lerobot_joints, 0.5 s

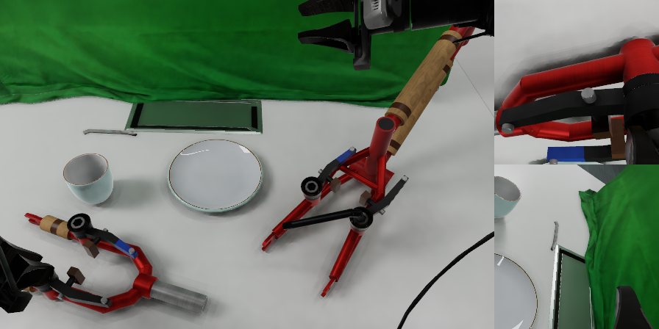R joints 5 126 -127 67 71 -117, 503 -54 305, 27 90 -35, 81 -1 59, 34. L joints 25 75 -32 -40 45 -91, 246 306 79, 41 -32 -86, 59 81 -2, 20. Camera 33 40 536, 67 -3 -75, 0 -100 3
{"right_j1.pos": 5.5, "right_j2.pos": 126.5, "right_j3.pos": -126.7, "right_j4.pos": 66.9, "right_j5.pos": 70.8, "right_j6.pos": -116.6, "right_grip.pos": 34, "left_j1.pos": 25.3, "left_j2.pos": 74.9, "left_j3.pos": -32.2, "left_j4.pos": -39.6, "left_j5.pos": 45.2, "left_j6.pos": -90.6, "left_grip.pos": 20}

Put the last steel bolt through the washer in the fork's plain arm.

{"right_j1.pos": 5.5, "right_j2.pos": 126.5, "right_j3.pos": -126.7, "right_j4.pos": 66.9, "right_j5.pos": 70.8, "right_j6.pos": -116.6, "right_grip.pos": 34, "left_j1.pos": 25.5, "left_j2.pos": 74.4, "left_j3.pos": -31.9, "left_j4.pos": -39.5, "left_j5.pos": 45.3, "left_j6.pos": -90.6, "left_grip.pos": 33}
